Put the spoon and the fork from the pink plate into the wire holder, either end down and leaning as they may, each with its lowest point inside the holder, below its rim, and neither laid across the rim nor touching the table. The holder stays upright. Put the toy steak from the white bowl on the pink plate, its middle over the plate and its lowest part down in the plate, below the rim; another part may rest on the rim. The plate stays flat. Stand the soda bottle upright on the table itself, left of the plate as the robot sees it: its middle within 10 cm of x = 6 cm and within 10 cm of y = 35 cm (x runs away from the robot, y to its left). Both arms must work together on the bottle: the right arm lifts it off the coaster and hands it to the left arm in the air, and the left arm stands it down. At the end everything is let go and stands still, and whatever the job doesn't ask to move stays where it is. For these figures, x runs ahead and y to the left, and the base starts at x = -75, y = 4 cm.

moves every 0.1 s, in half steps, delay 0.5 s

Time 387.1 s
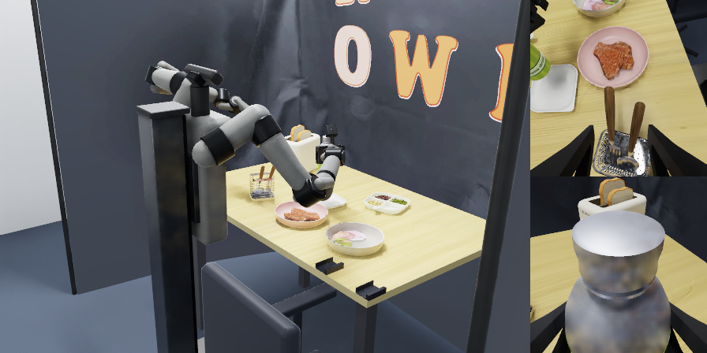C520 R558658752484525595599499516061e534646623 L497649755543566439414511451043e403583746

R491492496 L522496501492494494510
R489490495497504500490 L527492500487492491510
R483478496 L532494500485492490506
R482478495 L533494499485492490500
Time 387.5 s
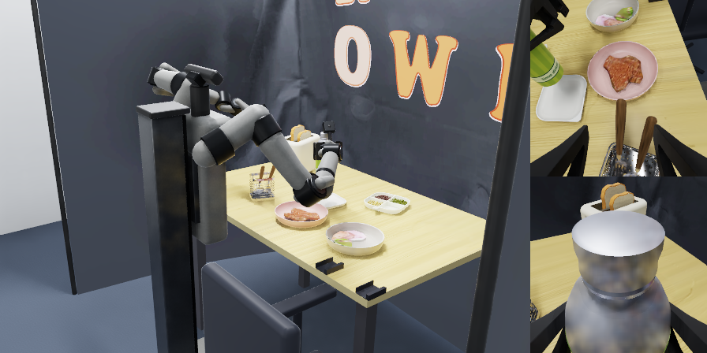C520 R555654752485526596599500515061e534645622 L502648755550558436417511446052e404585747

R493490495 L522494501490494493500
R493490495498502499490 L522496501490494493510
R489486495 L528492502487492491510
R483478496498502499490 L532492500485492490505
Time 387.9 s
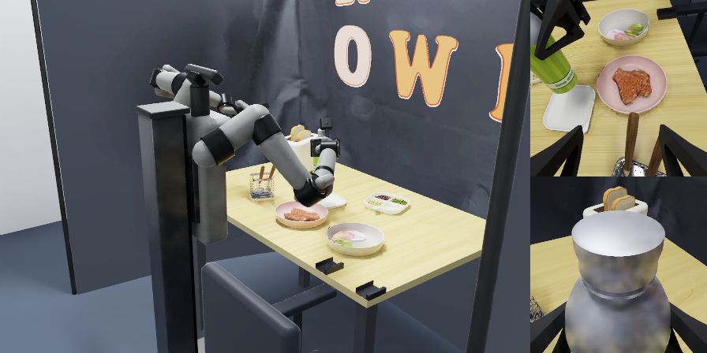C520 R552649751487526596599500514061e534645621 L507646755556550433420510441061e406587749

R486480495 L530494499485492490500
R492488497 L522496501490494493500
R493492495497502500490 L520496502492494494510
R492490494 L522492503490492493510
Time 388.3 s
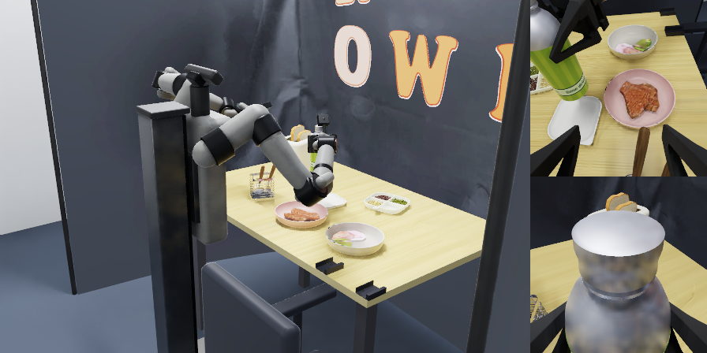C520 R550646750487526596599500513061e535644620 L512645755561541432424509436070e408589750

R488484496 L523492502489492492506
R490486497500502500490 L522496501490494493500
R492490497 L522496501492494494500
R492494497 L520494502492494494500
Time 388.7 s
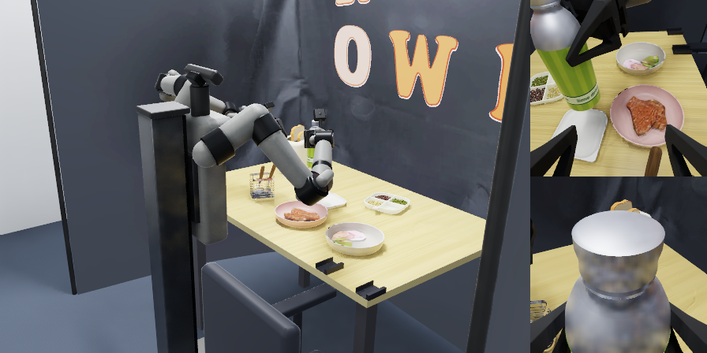C520 R548642749488526596599500512061e535643620 L515644754565534432426507433072e410592752

R497498498 L516494502493496495500
R497496498 L513496502493496495510
R495494497 L514496505493496495510
R494494498498502499490 L515496503495496494506
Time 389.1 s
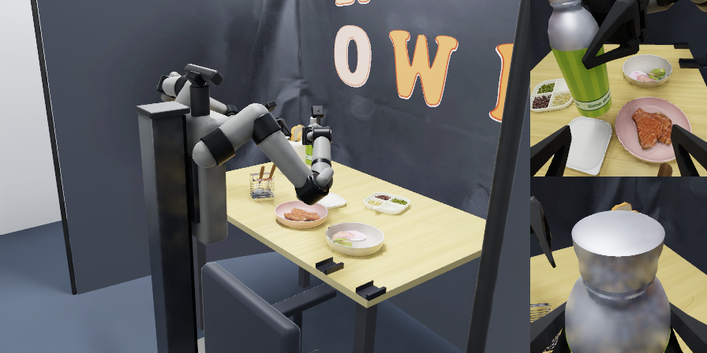C520 R545638749490526596599500511061e535643619 L519643754569526433430505429080e411594753

R497496498 L513496502496496495500
R497496498 L513496502495496497500
R494496498 L513496502493496495500
R497496498 L513496502493496495500
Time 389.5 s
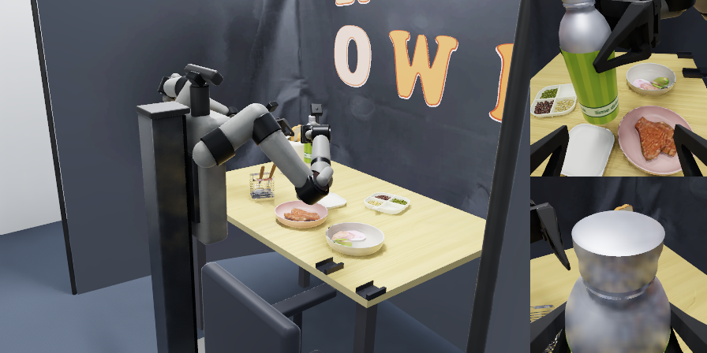C520 R544637748490526596599500511061e535643619 L521643754571522433431503428086e412595753

R496496499 L512498504495496497500
R497496498 L512496504495496497500
R496494499 L515496503495494497500
R496496499500502500490 L513496502495494497500
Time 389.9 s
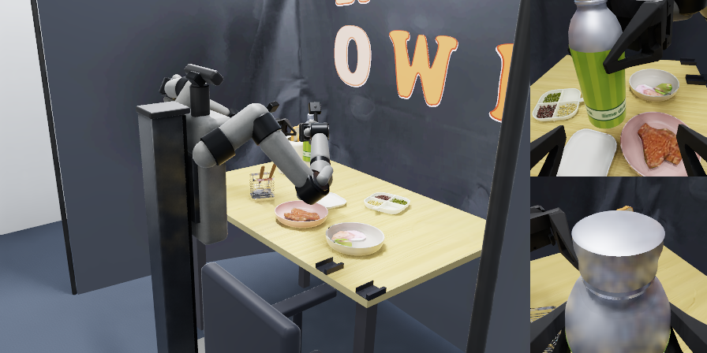C520 R543635748490526596600500510061e536642619 L523642754573518434432503426089e413596754

R496496499 L512496501495496494500
R494496498 L510498500496498495500
L508498499
L505498503
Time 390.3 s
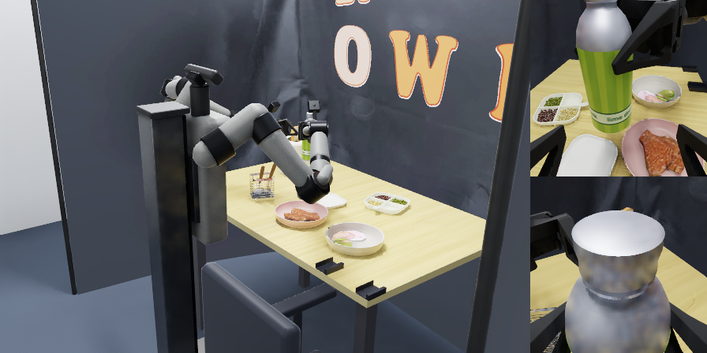C520 R542634748490526596600500510061e536642620 L525641754575515435434501425089e414598754

R500506500 L505498503
R500506500 L505498503
R500504500 L505498503
L502498504
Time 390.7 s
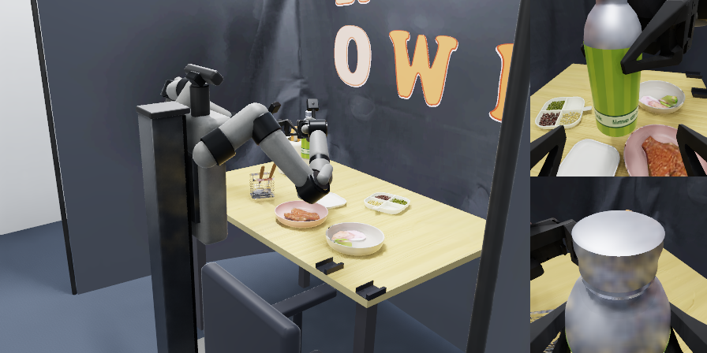C520 R541632747491526596600500509061e536642620 L526641754575512435435501424089e414598754

hold
hold
hold
hold
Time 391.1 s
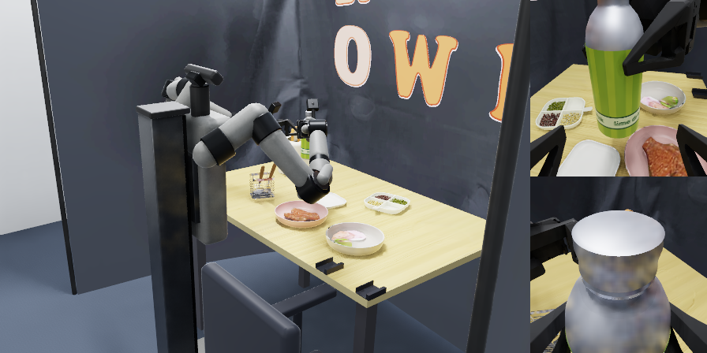C520 R541633747491526596600500509061e536642620 L527641754576511436435501424089e414599754

L524504483
L547510465
L555514450
L537512462
L529506469
L527504472
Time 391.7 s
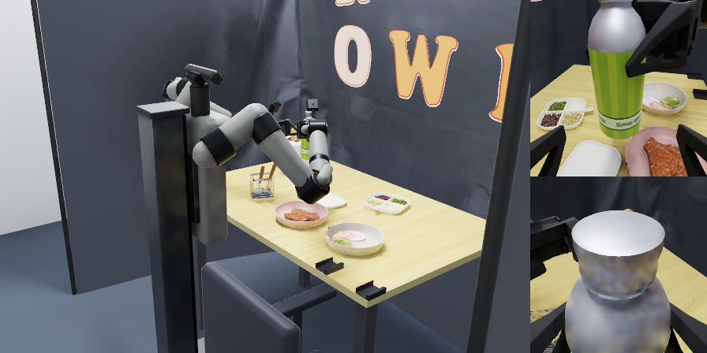C520 R541633747491526596600500509061e536642620 L528641754577511437436501423089e415599755

L527502472
L523502475
L518502478
L514502483
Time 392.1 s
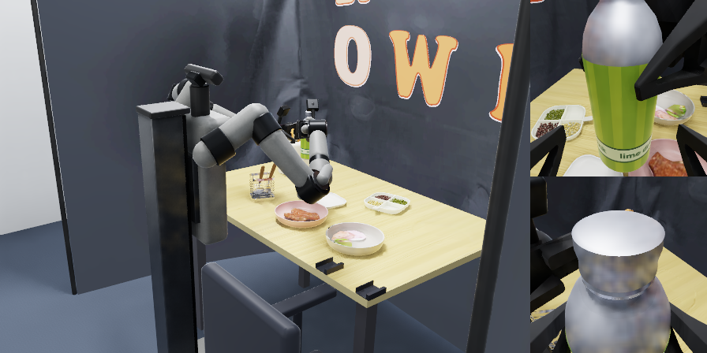C520 R541633747491526596600500509061e536642620 L537643747577510437437500423089e421603756

L510504485
L510502485
L509502487
L512502486
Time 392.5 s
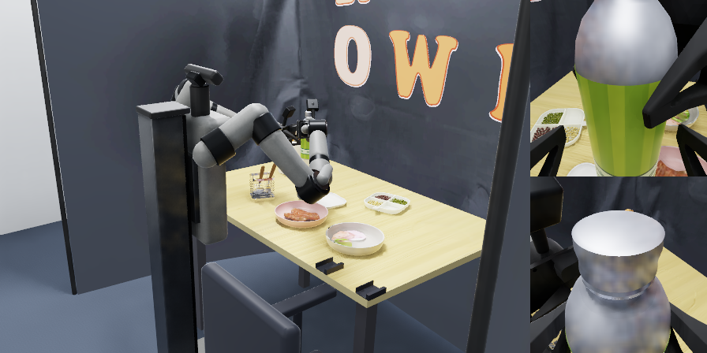C520 R541633747491526596600500509061e536642620 L541643744577510437437500423089e423604756

L507502490
L502502494502502501460
L500502497502500501460
L498504499502500501460
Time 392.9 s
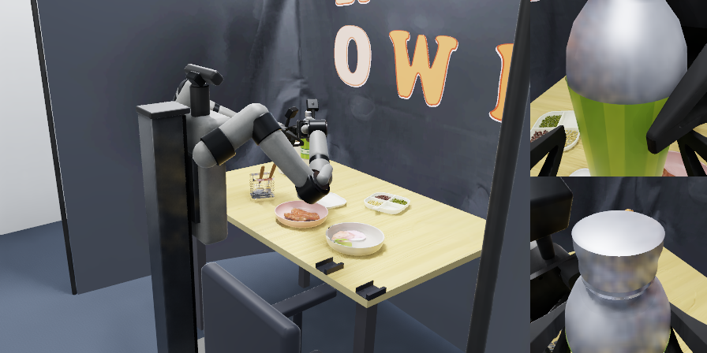C520 R541633747491526596600500509061e536642620 L544643742577510437437500423089e425605756

L499504502502500501460
L499502502502500501460
L500502500502500501460
hold
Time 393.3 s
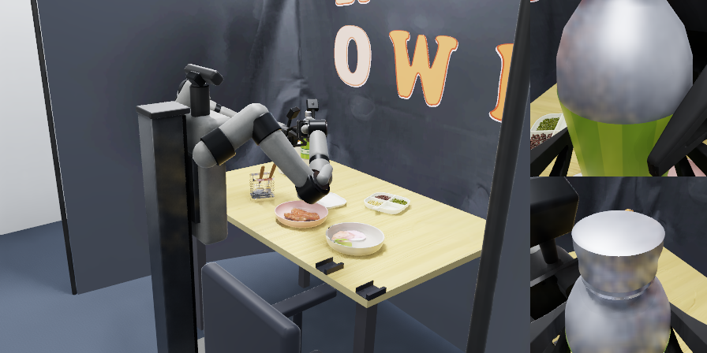C520 R541633747491526596600500509061e536642620 L545643740577509436436500423068e426606756

hold
hold
hold
R499500502500500500530
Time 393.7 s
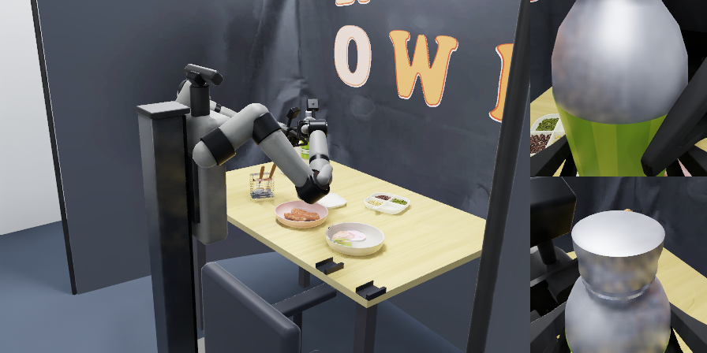C520 R541633747492526596600500509061e536642620 L545643740576509436436500423061e426606756

R499500502500500500530
R499500502500500500526
R503508500497502500507 L500490500
R504510498 L500488500
R504506498 L501490498
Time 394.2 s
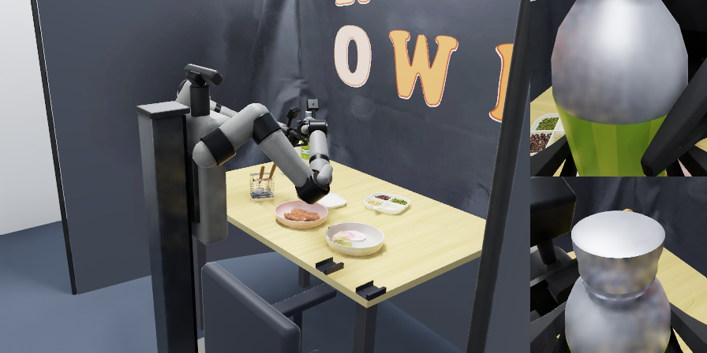C520 R541633747492526596600500509063e536642620 L545643740576510436436500423061e426606756

R503506500 L501492498
R502506487 L501494498
R503502475 L502494501
R506504467 L502496501
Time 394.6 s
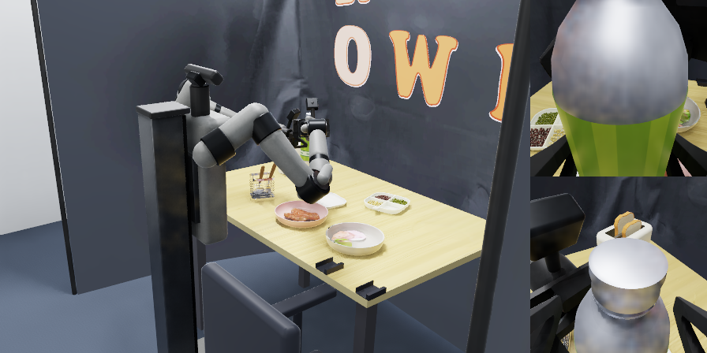C520 R541631748491525596600499509089e536642620 L545645740577512437436499423061e426606756

R506508467
R503510468
R504508471e502482462
R506508475e503478465 L495500511
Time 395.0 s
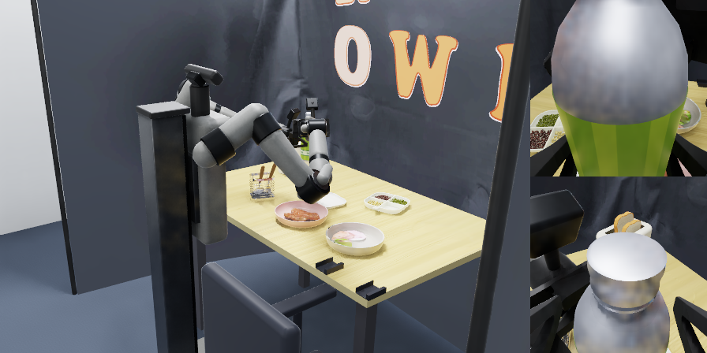C520 R541631747492525596600499509089e536642619 L545644740577511437436500423061e426606756

R507506476 L489500522
R503502478 L488502528
R505500476 L485506531
R505504476 L485508528
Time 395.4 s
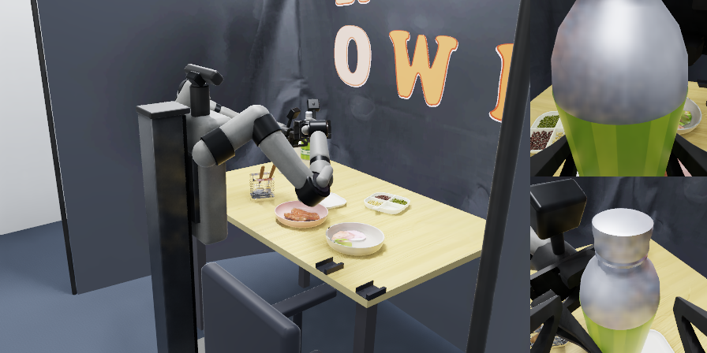C520 R542631740492525596600500508089e536641613 L545644740577511437436501423061e426606756

R505506476e500474468 L486506530
R506506477e502468467 L486504527
R506506477 L486506527
R502502480 L483506524499496502490
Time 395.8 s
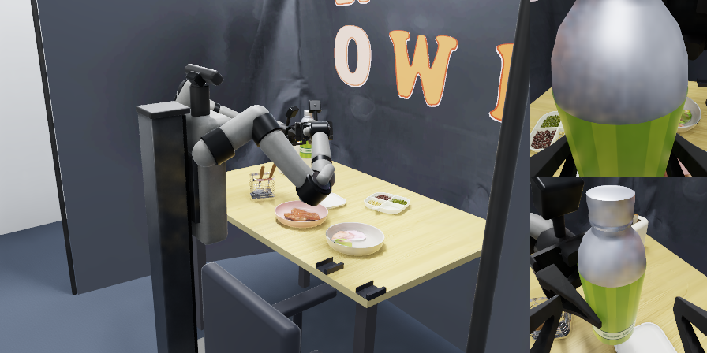C520 R543632736492526596600499508089e536638608 L544643744576510436436501423061e425605756

R503500478 L479508522499492502490
R507504476e498470469 L475510521499490502490
R507506476e498464469 L476512517499490502490
R507506476 L477512518499490502490
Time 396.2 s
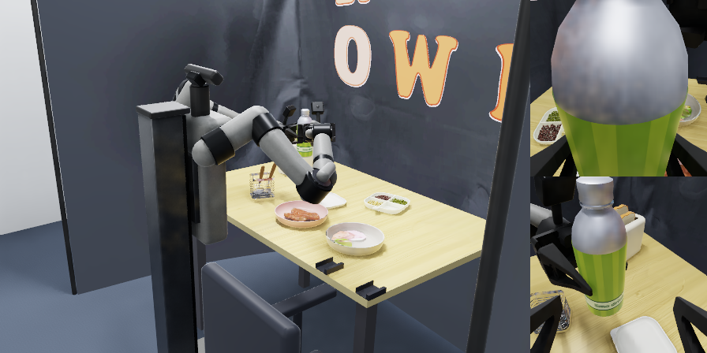C520 R545632732493526596600499508089e536634602 L541643749576510436436501423061e424605756

R505504476 L479510519499488502490
R506502477 L479510519499488502490
R507506480e496466478 L481510516497492500490
R501506488e499466484 L480510515497492500490
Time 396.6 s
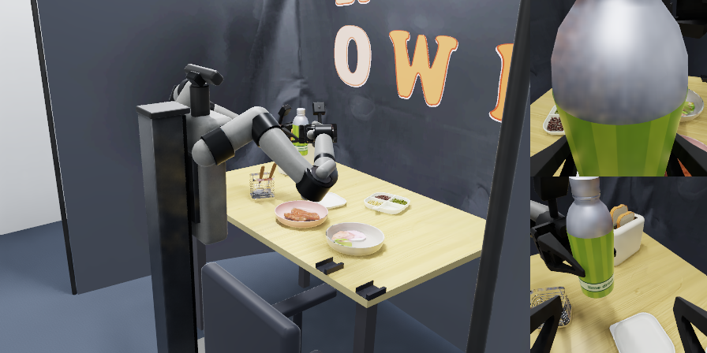C520 R546632727493526596600499508089e535630597 L536644754579511440440501420061e420604756

R499506494 L478512514499490502490
L476512517499488502490
L474510519499488502490
L476512517499490502490
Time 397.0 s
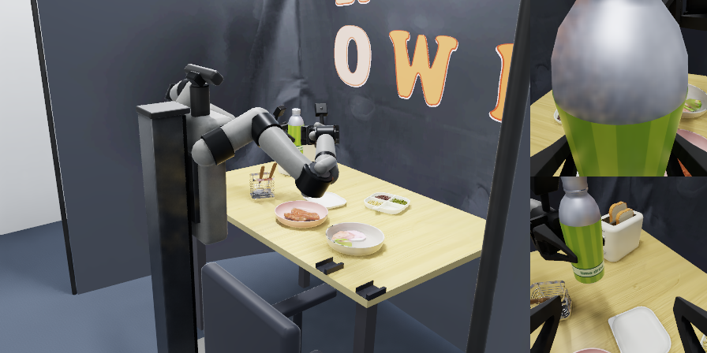C520 R547631724492526596600499508089e534626593 L533645758583511445445501417061e417602755

Re502474497 L476512517499490502490
Re502470497 L476512517497488500490
R504496498 L474512516497488500490
R502496501 L474514516499490502490
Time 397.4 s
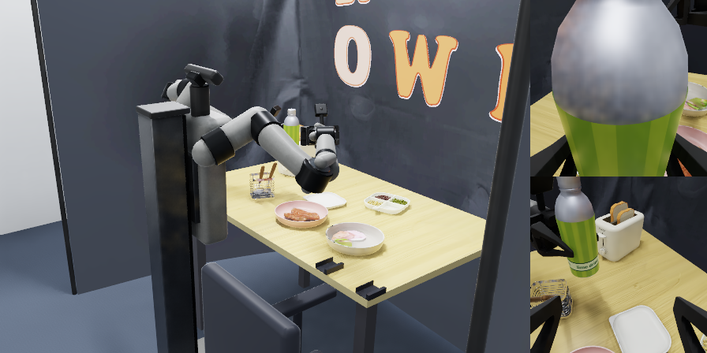C520 R547632723492526596600499509089e534622591 L528646762586511451450501413061e414600754

L476514517499490502490
L477514515499488502490
Re501472498 L477514515499488502490
Re501470498 L475514514499488502490
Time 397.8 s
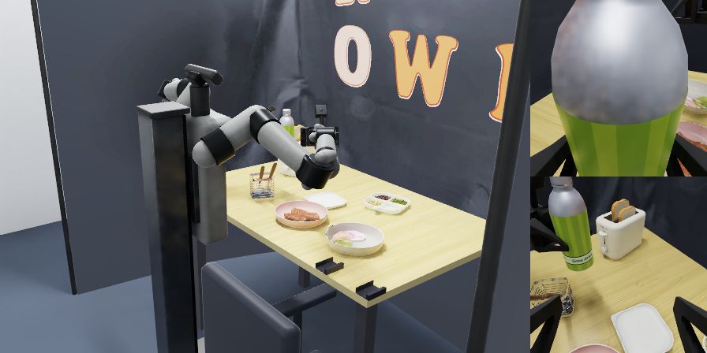C520 R547632723491526596600500509089e534620591 L524647765589511456456501410061e411599753

R507498497 L476514517497488500490
R503496500 L476516517497490500490
L476516517499490502490
L474518519499488502490
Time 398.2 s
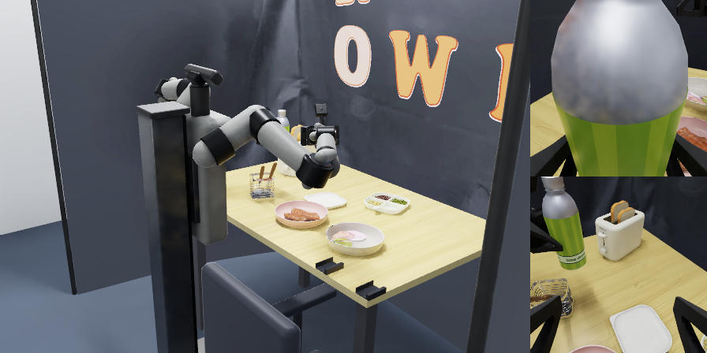C520 R547632723491526596600500509089e534619591 L519649768592511462462501408061e409598752

Re500474500 L474520519499488502490
Re500472500 L476522517499490502490
R504498498 L476520517499490502490
L474520519499490502490
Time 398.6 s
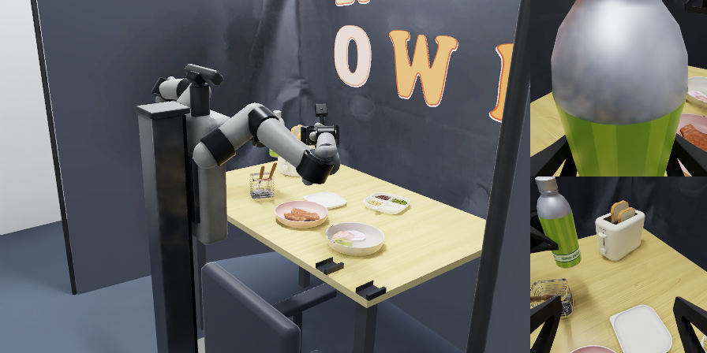C520 R547632723492526596600499509089e535616591 L515650771594510468467501405061e407597752

L472522522499488502490
L472524522499488502490
Re499476502 L473522520499490502490
Re499474502 L474524519499492502490
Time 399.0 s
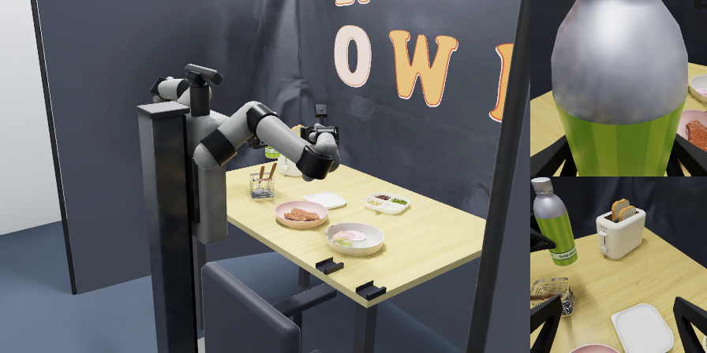C520 R547632723492526596600499509089e535613591 L511653774596510474473501404061e405597751

R503496500 L474524519500492503490
R502496501 L476528517499492504490
R497502500 L477528515499492502490
R497502500 L476526517499494502490
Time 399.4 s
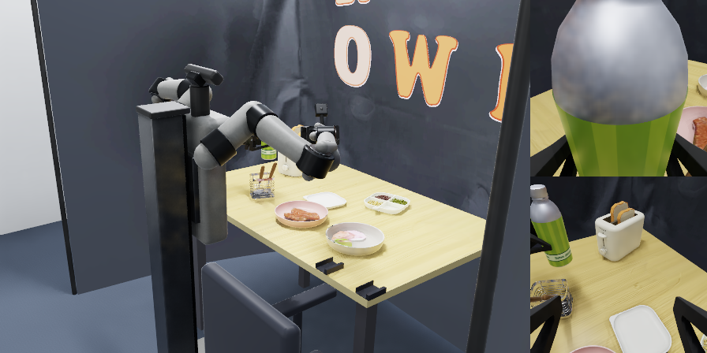C520 R547632723491526596600500509089e534612591 L506655778597510479479500402061e404597751

Re498480503 L476528517498494503490
Re498478503 L475526514499494502490
L477526511
L479530509499496502490
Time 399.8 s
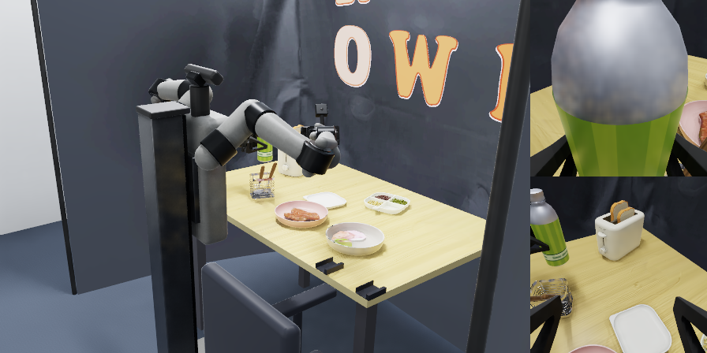C520 R547632723492526596600499509089e534610591 L503658780598510482482501402061e404598751

L480530511498494503490
L483526510
L481528509497496500490
R500504500e498482503 L480530511499494502490
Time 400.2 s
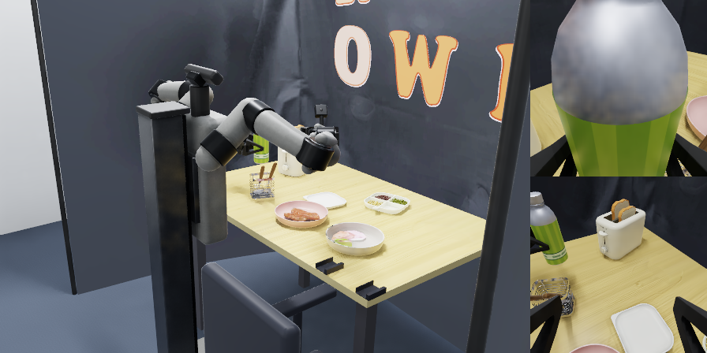C520 R547632723492526596600500509089e534608591 L498662785599510487487501401061e404600751

Re498480503 L481528509
L483528510500496500490
R500496500 L482528512
L484528508497496500490
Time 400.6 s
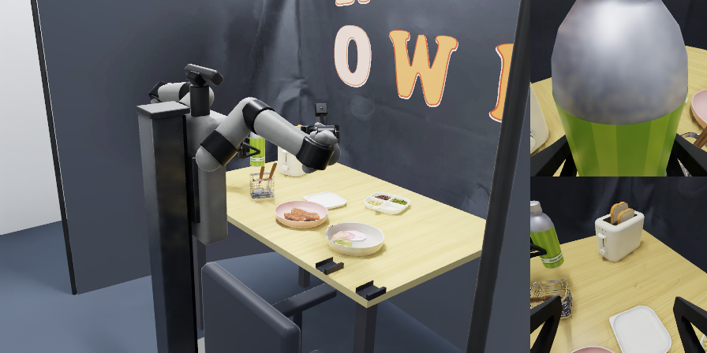C520 R547631723492526596600499509089e534607592 L494667787599511490490500400061e404602751

L485528507497496500490
L484530508499496502490
L483530507499496502490
Re498484503 L483528507500496500490
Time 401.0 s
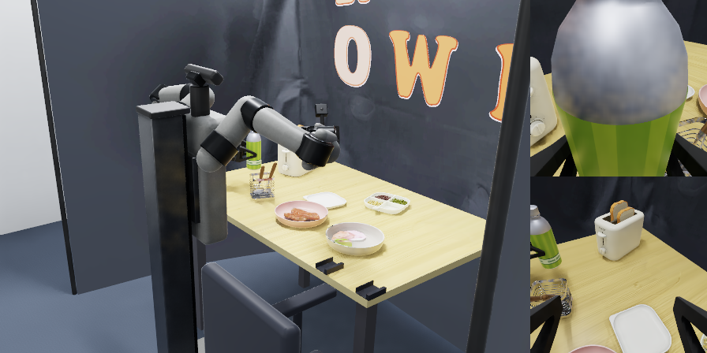C520 R547632723492526596600499509089e534605592 L491671790599511493493501400061e404605752

Re498482503 L485530507500496500490
R502496501 L485530507499496502490
R500494503 L485528507497496500490
L489518505
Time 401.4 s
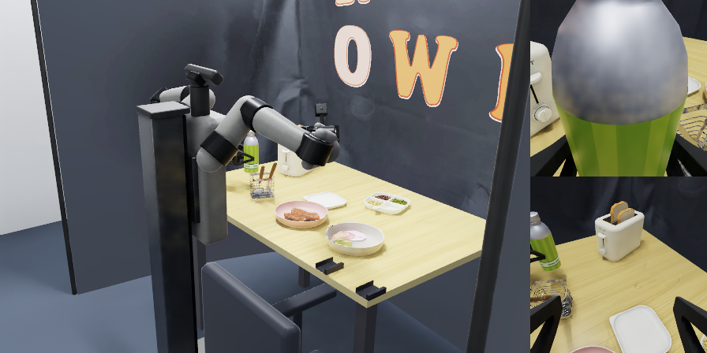C520 R547632723492526596600499509089e534604592 L488675792599511496496500400061e405607752

L494520501
L497524498
R497504500 L497526498
L495526497
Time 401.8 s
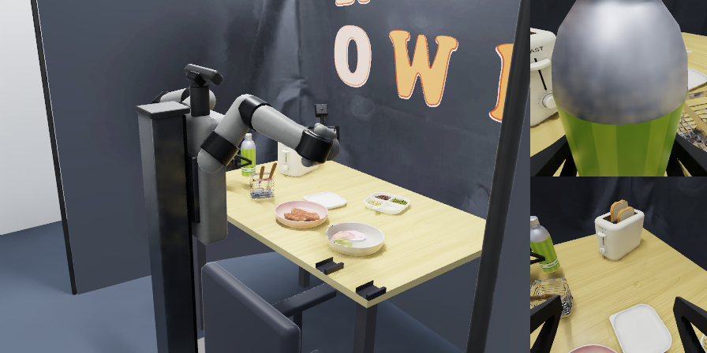C520 R547632723492526596600499509089e534603592 L486680794599511499499500400061e405611753

Re498486503 L497522498
Re498486503 L497520498
R502496501 L497520498
R500494503 L497518498
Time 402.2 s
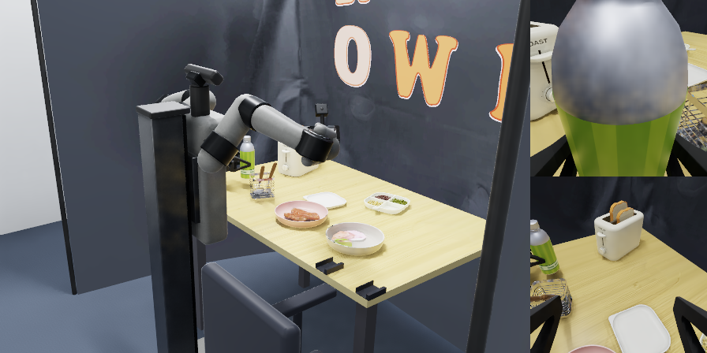C520 R547632723492526596600499509089e534602592 L485683795599510500500500400061e406614753

R497504500 L497516498
R498504499 L497516498
L497516498
L497516498
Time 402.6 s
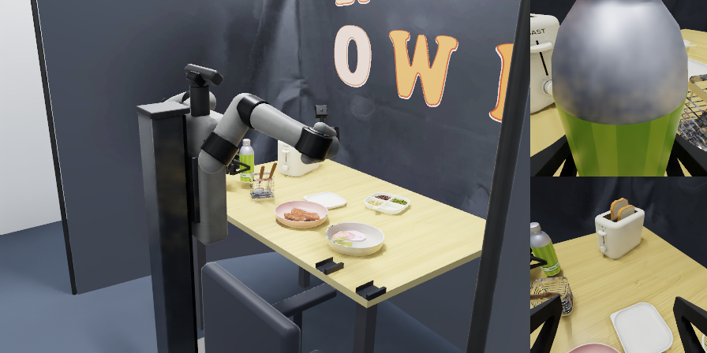C520 R547632723492526596600500508089e533601593 L484686795599510500500500400061e407617753

L497514498
L497514498
L498514499
Re498488503 L497516498
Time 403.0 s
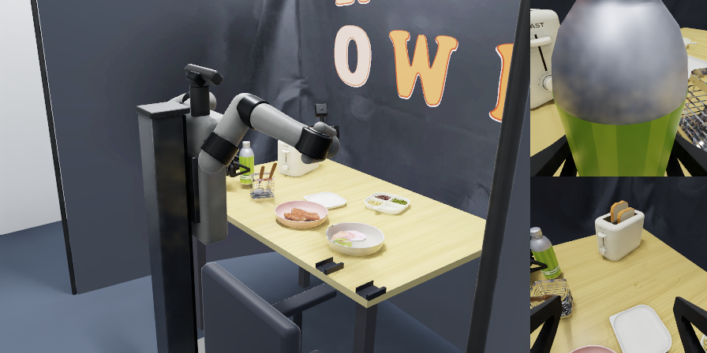C520 R547632723492526596600499509089e533601593 L484689795599510500500500400061e407619753

Re498486503 L497516498
L497516498
R498494503 L497514498
L498510496
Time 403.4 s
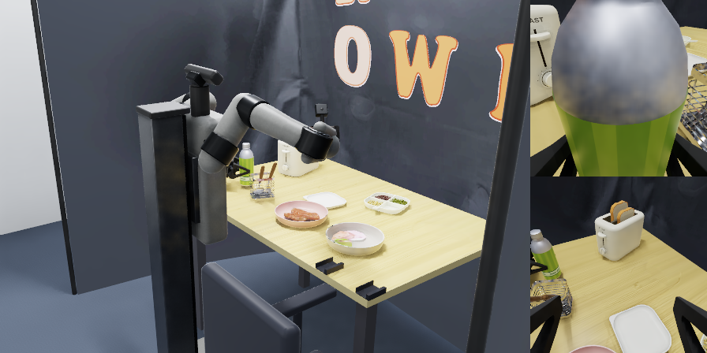C520 R547632723492526596600499509089e533600593 L484690796599510500500500400061e408621753

L498506496
L498504499
L498506499
R500504500 L498504499
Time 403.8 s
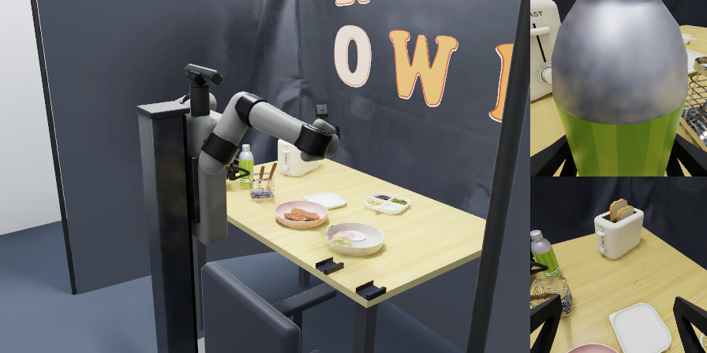C520 R547632723492527596600500509089e533599593 L484692796599510500500500400061e408622753

L498504499
L500504497
L500504497
hold
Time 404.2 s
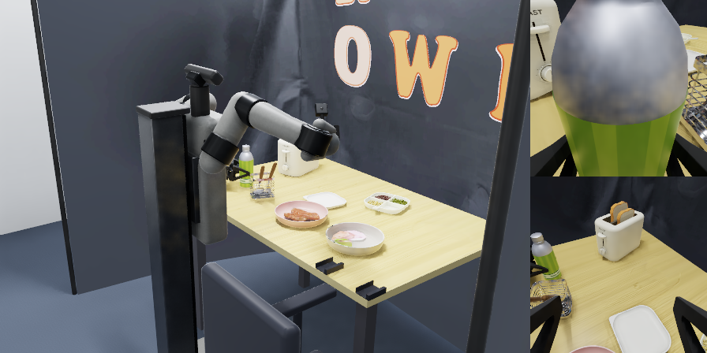C520 R547631723492526596600499509089e533599593 L483693796599510500500500400061e408623753

L498502499500500500529
L498502499500500500529
L498502499500500500525
L498506496499500502506
L500506497
L498504499
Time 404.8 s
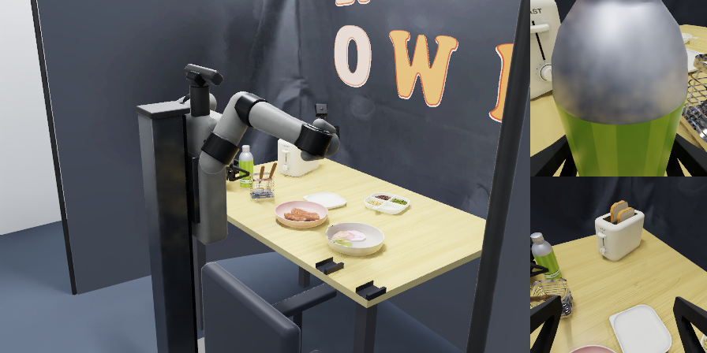C520 R547632723492526596600499509089e533599593 L483693796599510500500500400063e408623753

L498504499
L467478498
L435454498
L412438504
